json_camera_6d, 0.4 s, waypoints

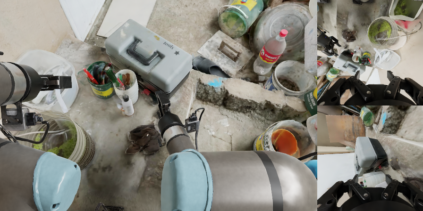R 0 -11 890, -28 -57 77, 6 79 61, 88. L -275 -56 608, -3 -10 99, -100 2 -3, 88. Camera 1112, 2 -39 -92
{"right": {"position": [0.000, -0.011, 0.890], "rotation": [0.959, -0.213, 0.186, 0.058, 0.792, 0.608], "gripper": 0.088}, "left": {"position": [-0.275, -0.056, 0.608], "rotation": [0.022, 0.994, 0.103, -0.999, 0.025, -0.030], "gripper": 0.088}}

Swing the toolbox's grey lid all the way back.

{"right": {"position": [-0.016, -0.047, 0.973], "rotation": [0.958, -0.208, 0.196, 0.050, 0.797, 0.603], "gripper": 0.088}, "left": {"position": [-0.275, -0.056, 0.608], "rotation": [0.022, 0.994, 0.103, -0.999, 0.025, -0.030], "gripper": 0.088}}
